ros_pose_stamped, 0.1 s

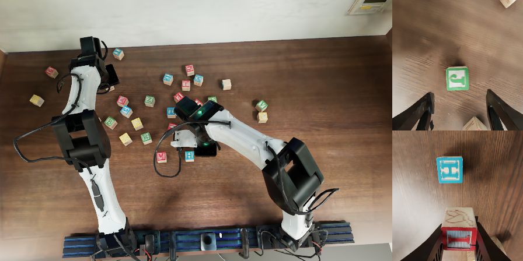R 281 -1 80, -1 -1 -100, 100 -3 -1, 29. L 554 346 66, 36 15 -92, 38 -92 0, 57. Camera 22 31 908, 36 -1 -93, -4 -100 -1
right_pose: {position: {x: 0.2811, y: -0.0009, z: 0.0797}, orientation: {x: 0.719, y: 0.695, z: -0.008, w: 0.000}}
right_gripper: {position: 0.0294}
left_pose: {position: {x: 0.5543, y: 0.3458, z: 0.0659}, orientation: {x: -0.962, y: -0.192, z: -0.193, w: 0.040}}
left_gripper: {position: 0.0570}

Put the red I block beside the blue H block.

right_pose: {position: {x: 0.2753, y: 0.0065, z: 0.0786}, orientation: {x: 0.706, y: 0.708, z: -0.002, w: 0.001}}
right_gripper: {position: 0.0141}
left_gripper: {position: 0.0579}
